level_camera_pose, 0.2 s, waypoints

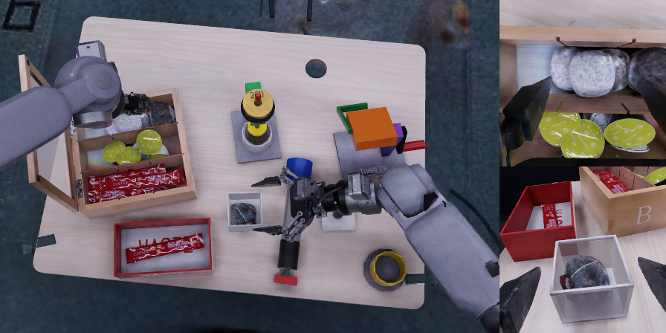R 9 1096 242, -92 39 -2, -3 0 100, 88. L -259 1069 432, -5 97 25, 98 0 20, 75. Camera 1165, 0 96 29, 100 0 0
R502774311408539498497500600088 L435767358495597525598500520075

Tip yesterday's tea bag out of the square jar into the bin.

R500777310408540496496500600088 L435767358495597525598500519076
